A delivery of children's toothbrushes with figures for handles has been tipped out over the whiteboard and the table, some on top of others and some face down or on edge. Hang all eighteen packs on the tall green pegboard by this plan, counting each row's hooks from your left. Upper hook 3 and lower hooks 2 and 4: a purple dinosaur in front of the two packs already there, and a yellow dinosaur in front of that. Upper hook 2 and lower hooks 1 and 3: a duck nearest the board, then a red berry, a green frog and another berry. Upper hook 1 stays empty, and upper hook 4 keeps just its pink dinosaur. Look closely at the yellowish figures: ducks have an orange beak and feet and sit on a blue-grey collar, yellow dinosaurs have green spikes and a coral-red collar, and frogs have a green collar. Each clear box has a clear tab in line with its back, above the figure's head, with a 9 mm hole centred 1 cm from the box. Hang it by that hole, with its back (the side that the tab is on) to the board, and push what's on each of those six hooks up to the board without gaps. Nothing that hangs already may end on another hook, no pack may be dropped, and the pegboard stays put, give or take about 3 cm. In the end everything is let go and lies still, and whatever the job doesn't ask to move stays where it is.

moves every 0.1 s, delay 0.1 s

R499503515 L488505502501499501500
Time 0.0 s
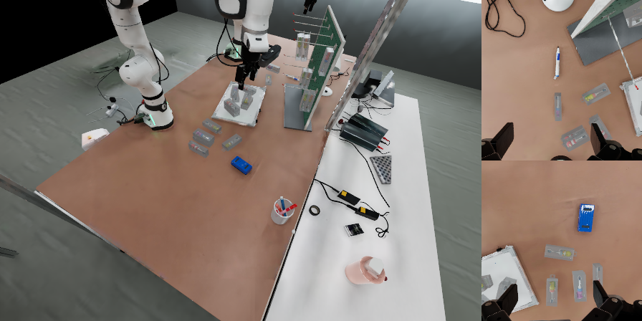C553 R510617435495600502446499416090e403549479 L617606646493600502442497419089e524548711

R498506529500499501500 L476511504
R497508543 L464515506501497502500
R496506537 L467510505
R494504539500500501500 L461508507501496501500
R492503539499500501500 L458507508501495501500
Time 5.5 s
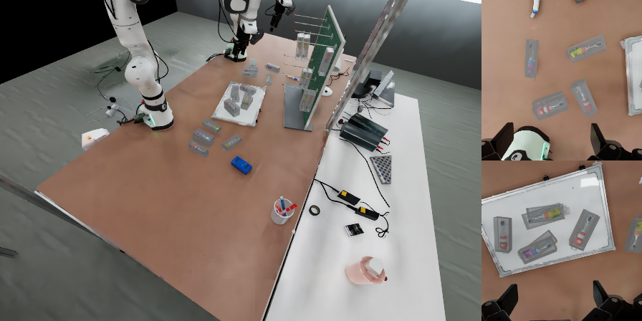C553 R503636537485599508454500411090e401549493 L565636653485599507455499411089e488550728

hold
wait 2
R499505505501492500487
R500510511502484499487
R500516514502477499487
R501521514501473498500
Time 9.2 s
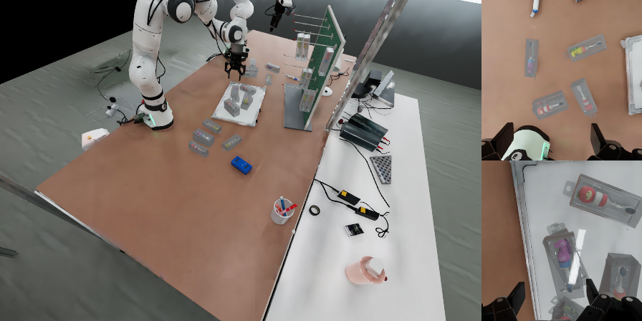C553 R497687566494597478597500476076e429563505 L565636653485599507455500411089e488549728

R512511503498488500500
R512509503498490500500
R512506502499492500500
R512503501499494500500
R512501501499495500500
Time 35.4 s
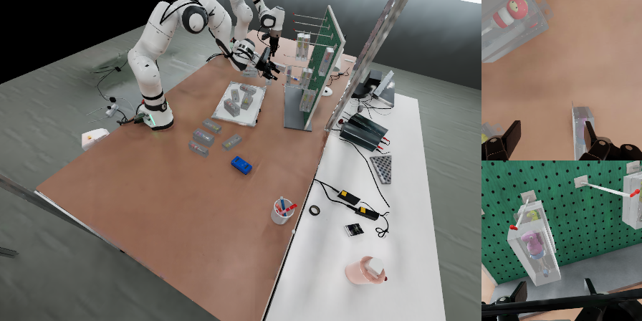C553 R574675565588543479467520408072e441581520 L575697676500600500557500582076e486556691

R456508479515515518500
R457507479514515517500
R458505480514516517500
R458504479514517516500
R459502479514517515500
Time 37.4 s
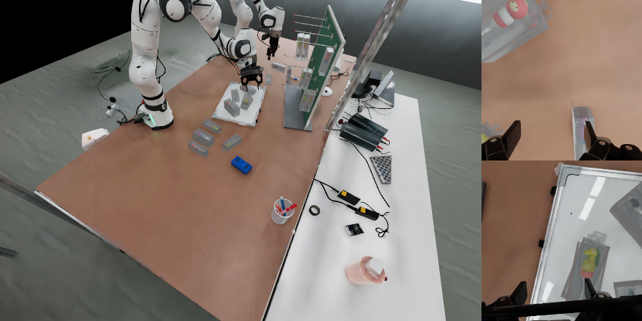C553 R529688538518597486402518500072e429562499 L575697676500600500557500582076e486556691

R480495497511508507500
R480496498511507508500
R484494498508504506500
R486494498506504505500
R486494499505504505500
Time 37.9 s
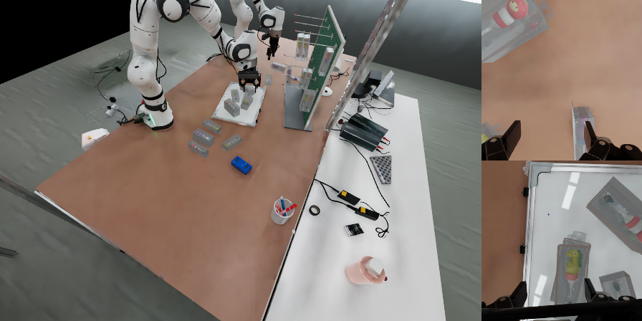C553 R525690536509599494401510514072e428561496 L575697676500600500557500582076e486556691

R486496500506504506500
R487497500506505507500
R488498500506505507500
R491497501505503505500
R494496504505501503500
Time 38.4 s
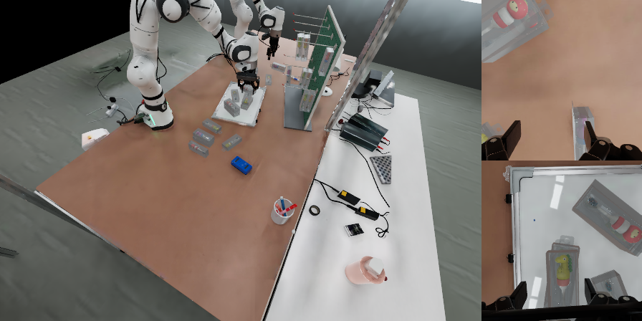C553 R521691534502600496403503522072e429561495 L575697676500600500557500582076e486556691

R496495506504500502500
R496495507504499502500
R496495506504499502500
R497495506504499501500
R498495504503499501500
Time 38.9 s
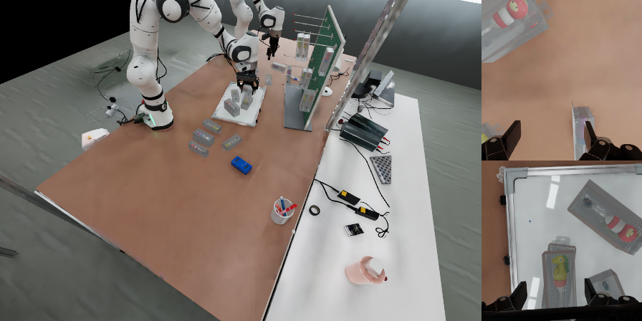C553 R520691534500600497403501524072e429561495 L575697676500600500557500582076e486556691

R499495502
R500496500
R500496500
R500496499
R500497500
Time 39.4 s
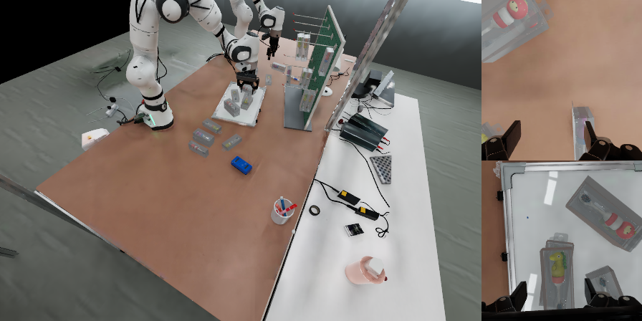C553 R520691535499600500403499523072e428560494 L575697676500600500557500582076e486556691

R499497499
R499499500
hold
hold
hold
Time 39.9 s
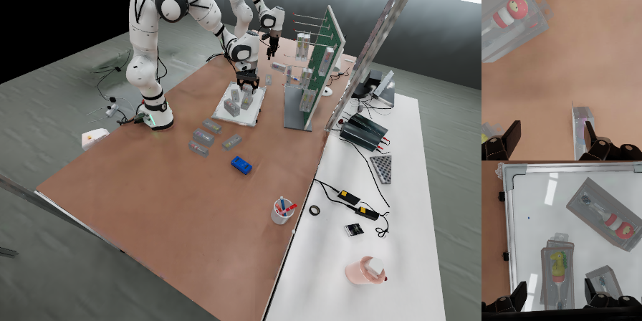C553 R520690535500600500403500523072e428560494 L575697676500600500557500582076e486556691

R500515501
R500526502
R501533503
R504537504
R507537503
R508533502
R508528501499501497500
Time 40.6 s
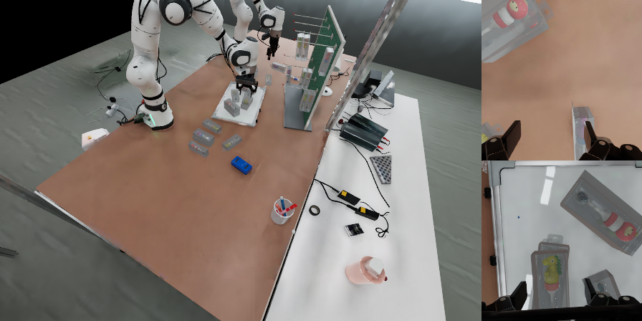C553 R518697536497600501403497523072e431563494 L575697676500600500557500582076e486556691

R509523501499500497500
R509520501499500497500
R509517501498500496500
R509517501498500496500
R509518501498500496500
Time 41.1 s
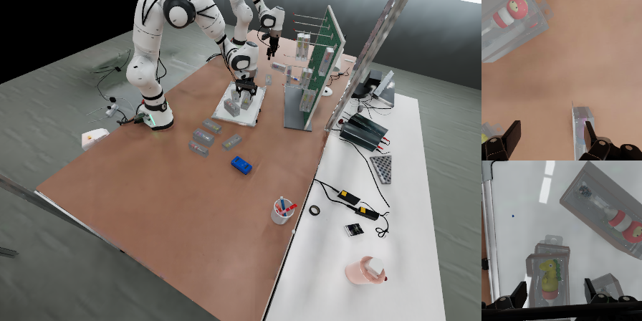C553 R518702536497600501403497523072e434565494 L575697676500600500557500582076e486556691

R508518501498501497500
R508517500498501497500
R508514500498501497500
R509512501499501497500
R509511501499501496500
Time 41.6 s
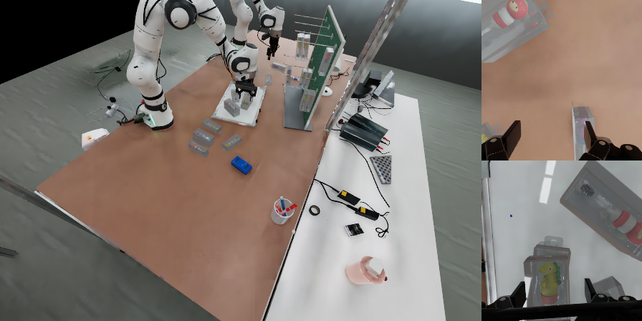C553 R518705536497600501403496523072e435566495 L575697676500600500557500582076e486556691

R509510501499501496500
R509510501498501497500
R506510501
R504507502
R505503502500500499460
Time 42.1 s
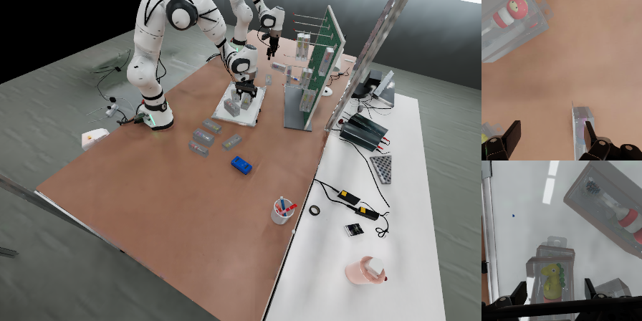C553 R519707535499600500403499523072e436567495 L575697676500600500557500582076e486556691

R505500501500500499460
R504498500500500500460
R502498499500500500460
R500499499500500500460
R499500499500500501460
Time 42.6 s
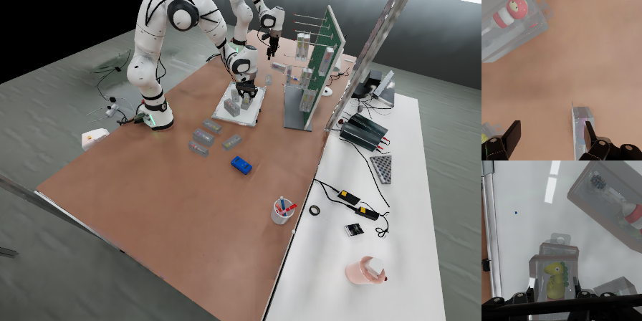C553 R520707536500600500403500523046e437567496 L575697676500600500557500582076e486556691

R499500499500500501460
hold
hold
hold
hold
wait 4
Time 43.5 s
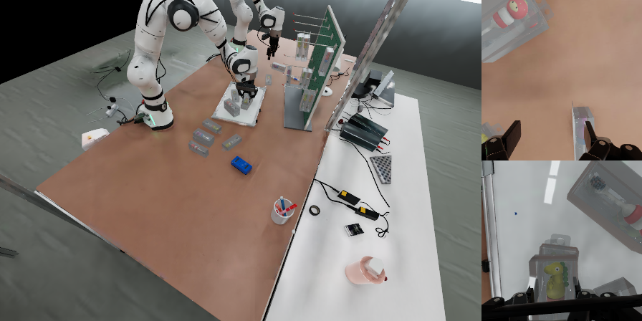C553 R520707536500600500403500523046e437567496 L575697676500600500557500582076e486556691

R499485500
R499470501
R501455502498494495490
R502443503496488490490
R502444503493483487490
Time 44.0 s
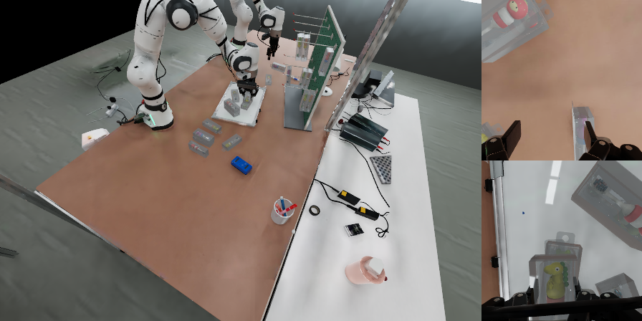C553 R523702536501600499402502522046e435566496 L575697676500600500557500582076e486556691

R500450502489481485490
R499461503486480486490
R500469505485481487490
R503475507484482488490
R506478508484482488490
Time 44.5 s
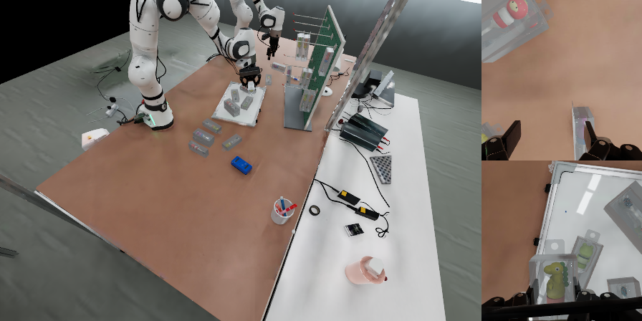C553 R528687539520597488402519496046e427560498 L575697676500600500557500582076e486556691

R509479509483483489490
R513478511483483489490
R515478513483482489490
R517479515483482490490
R518482517483482490490
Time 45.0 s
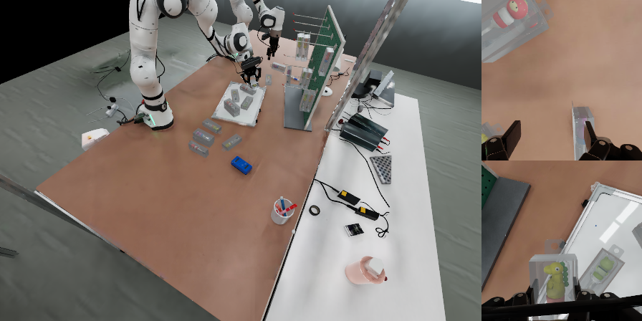C553 R533680542537589474409528468046e425560502 L575697676500600500557500582076e486556691

R519485519484481490490
R520488522484481490490
R520490523485481490490
R521491524485481490490
R521491525486480490490
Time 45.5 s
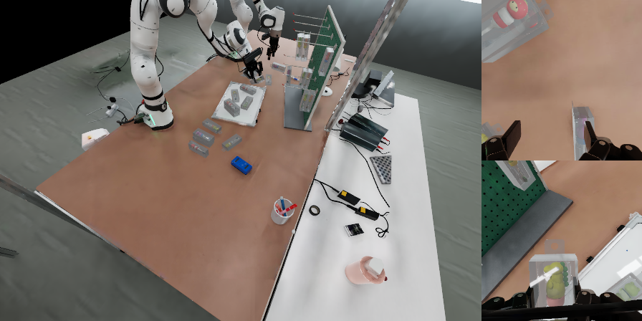C553 R540674548555577467424529442046e426561506 L575697676500600500557500582076e486556691

R521490526486480489490
R521490526486480489490
R521490528486480488490
R521490529487481488490
R521491530487481487490
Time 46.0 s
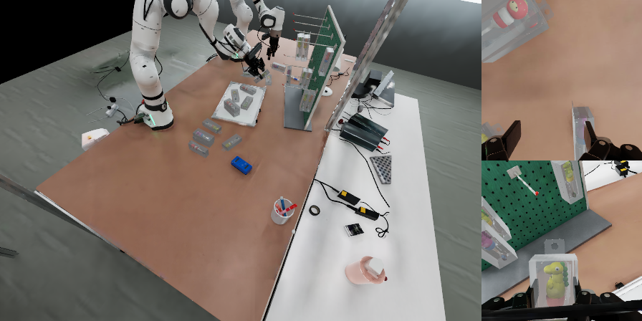C553 R549669555573562469446524420046e427563510 L575697676500600500557500582076e486556691

R522491530487482487490
R522491531486483486490
R522492532486483485490
R523492533485484485490
R522494531486486486490
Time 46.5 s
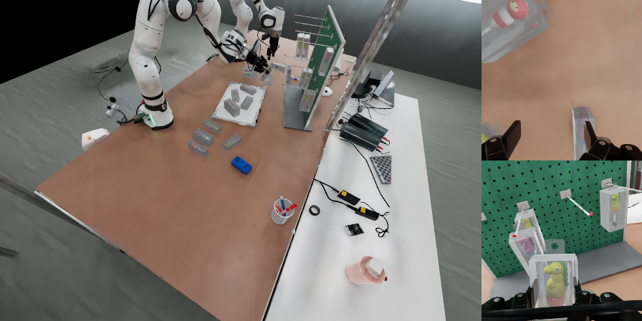C553 R558664563588541477469515406046e430567514 L575697676500600500557500582076e486556691

R516497525489490490490
R515499521490492491490
R514500517490493491490
R513500515490493491490
R510502513492494493490
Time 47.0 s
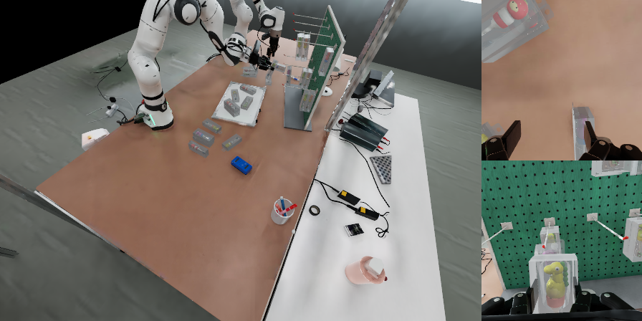C553 R566661569595525482480504402046e433572519 L575697676500600500557500582076e486556691

R508505511495495496490
R507506509497496498490
R507507508499497499490
R506507507
R505508507
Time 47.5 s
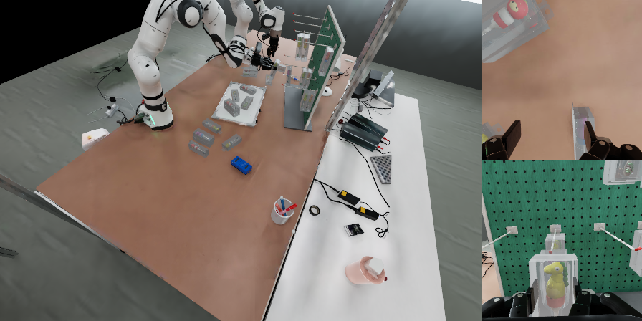C553 R570661570597519483483500401046e436575521 L575697676500600500557500582076e486556691

R503508507
R500508507
R499507507
R498506507
R497506506
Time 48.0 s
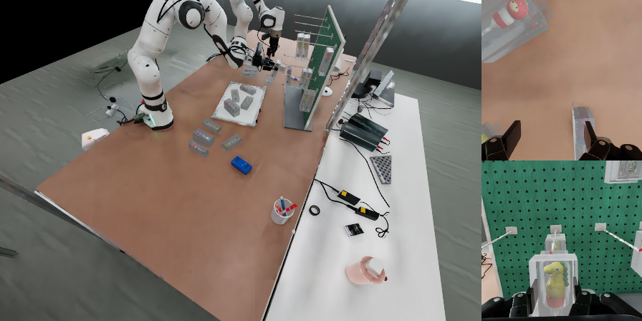C553 R572661570597518483483500402046e437577521 L575697676500600500557500582076e486556691

R497506506
R497506506
R497505505
R498503503
R499501501
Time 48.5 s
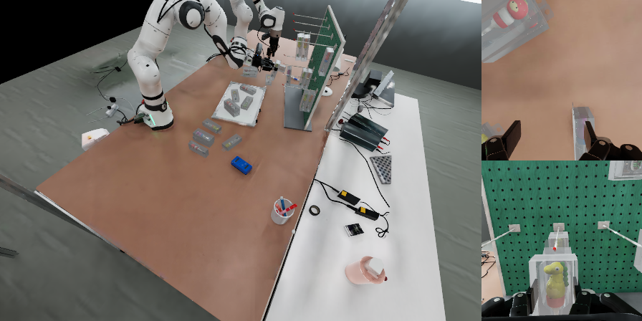C553 R571662572597519485485499401046e437577522 L575697676500600500557500582076e486556691

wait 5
R501499500
R503499500
R504500500
R504501500
R504502499
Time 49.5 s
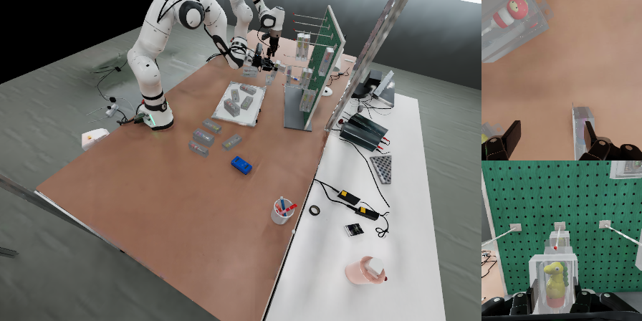C553 R571663572597519485485500401046e437577522 L575697676500600500557500582076e486556691

R504502499
R505503500
R505503500
R505503500
R505504500
R505504500
R504504500
R504503500
R503502500
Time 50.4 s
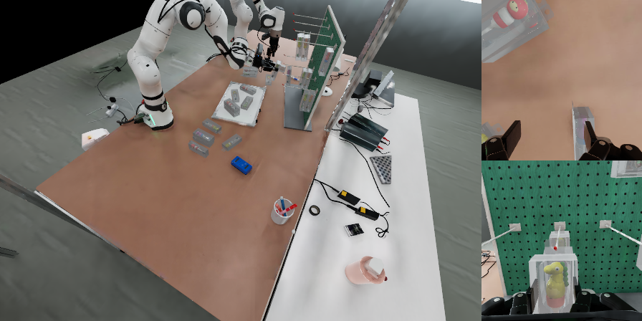C553 R573663572597519485485499401046e437578522 L575697676500600500557500582076e486556691

hold
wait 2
R499500500
hold
hold
R500500499
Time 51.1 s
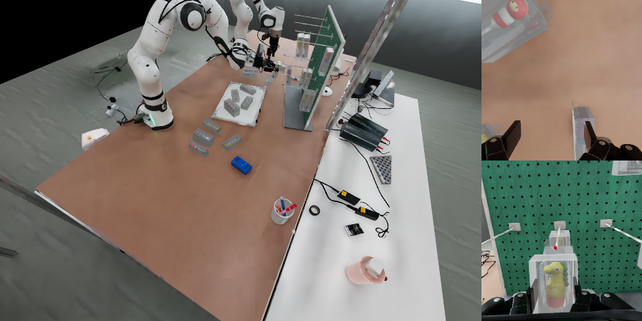C553 R574664572597519485485500401046e438579522 L575697676500600500557500582076e486556691

hold
hold
R500500500
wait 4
R501501500
R502502500
R503502499
R503502499
R504502500
R504502501
R504502501
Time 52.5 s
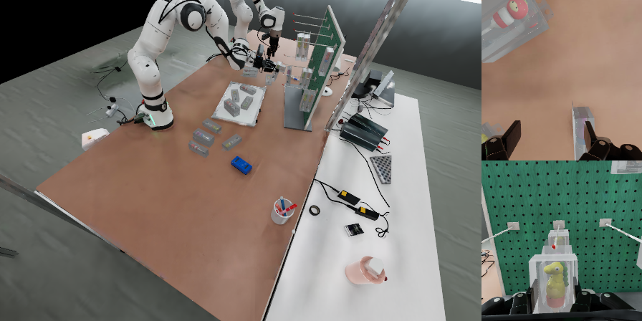C553 R574664571597519485485500401046e438579522 L575697676500600500557500582076e486556691

R504502501
R503501501
R503501501
R503501501
R503501502
R503501501
R503502501
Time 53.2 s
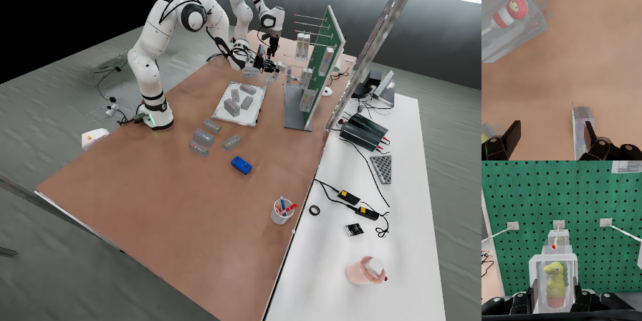C553 R575664571597519485485500401046e439580522 L575697676500600500557500582076e486556691

R502501500
R501501500
R501501500
hold
hold
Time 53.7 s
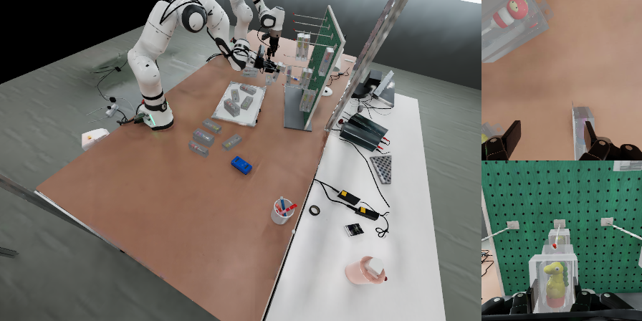C553 R576665571597519485485500401046e439580522 L575697676500600500557500582076e486556691

R501501500
hold
R502502500
R503502499
R503503499
R504503499
R504504500
R504504500
R505504500
